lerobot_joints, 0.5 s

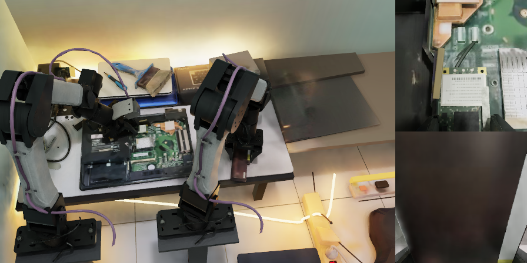R joints -37 104 57 -57 6 -22, 179 -336 19, -26 6 -96, -25 -97 0, 52. L joints -15 108 56 -23 42 67, 309 -24 40, 1 -70 -72, -100 -2 0, 29. Camera -380 -131 952, 58 -8 -81, -12 -99 0
{"right_j1.pos": -37.1, "right_j2.pos": 104.4, "right_j3.pos": 57.1, "right_j4.pos": -56.8, "right_j5.pos": 5.7, "right_j6.pos": -21.9, "right_grip.pos": 58, "left_j1.pos": -15.5, "left_j2.pos": 107.9, "left_j3.pos": 56.1, "left_j4.pos": -22.9, "left_j5.pos": 42.0, "left_j6.pos": 67.4, "left_grip.pos": 32}

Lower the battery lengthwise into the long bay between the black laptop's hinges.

{"right_j1.pos": -36.7, "right_j2.pos": 98.8, "right_j3.pos": 64.2, "right_j4.pos": -69.8, "right_j5.pos": 5.0, "right_j6.pos": -19.1, "right_grip.pos": 13, "left_j1.pos": -13.7, "left_j2.pos": 104.8, "left_j3.pos": 57.2, "left_j4.pos": -28.6, "left_j5.pos": 42.7, "left_j6.pos": 69.5, "left_grip.pos": 49}
